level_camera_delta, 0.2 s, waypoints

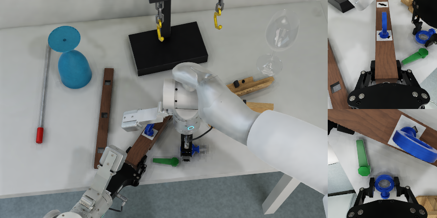R 55 1020 412, 4 100 -1, 7 0 100, 35. L -68 1014 384, 47 39 79, 86 0 -51, 34. Camera 1040, 0 89 45, 100 0 0

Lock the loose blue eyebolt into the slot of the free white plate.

R500480503501500501465 L499468502501499500466
